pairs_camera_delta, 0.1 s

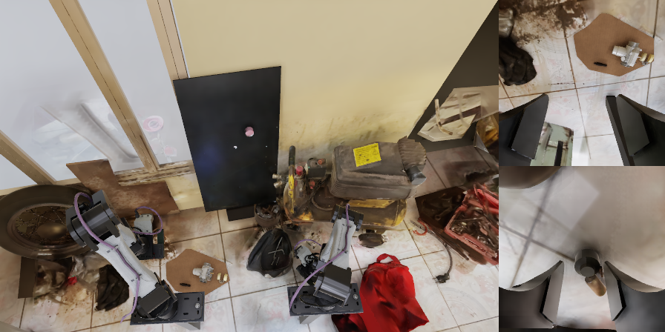R 281 495 1365, -19 33 92, 75 -56 36, 52. L -369 323 1135, 1 16 99, 100 -6 0, 86. Camera 1443, -2 -54 -84

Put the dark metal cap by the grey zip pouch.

R: position x=+1 y=-2 z=+2 rotation rx=+0.1 ry=+0.4 rz=+0.7 | L: position x=+0 y=+0 z=+0 rotation rx=+0.0 ry=-0.1 rz=+0.0 grip=+1
